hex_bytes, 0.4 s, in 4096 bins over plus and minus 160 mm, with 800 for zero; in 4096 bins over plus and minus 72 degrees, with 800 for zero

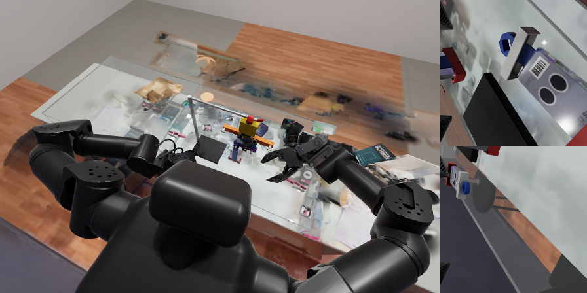R 194 769 322, -76 63 -15, 16 -3 -99, 83. L -60 797 382, 57 73 38, -40 -16 90, 84. Camera 894, 0 86 51, 100 0 0

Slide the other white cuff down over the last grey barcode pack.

800800800800800800323BEE96C6FC9E19AEA3A306
